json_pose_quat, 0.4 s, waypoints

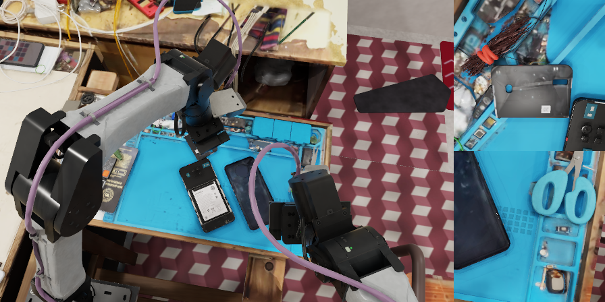R 221 -155 128, 43 7 -90, 17 -99 0, 89. L 382 72 92, 11 -2 -99, -78 -62 -7, 88. Camera 53 -37 798, 37 6 -93, 16 -99 0
{"right": {"position": [0.221, -0.155, 0.128], "rotation": [0.018, -0.971, -0.083, -0.223], "gripper": 0.089}, "left": {"position": [0.382, 0.072, 0.092], "rotation": [0.015, -0.900, 0.433, -0.054], "gripper": 0.088}}

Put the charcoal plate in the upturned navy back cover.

{"right": {"position": [0.212, -0.186, 0.145], "rotation": [0.015, -0.981, -0.067, -0.183]}, "left": {"position": [0.378, 0.078, 0.070], "rotation": [0.012, -0.902, 0.430, -0.034], "gripper": 0.089}}
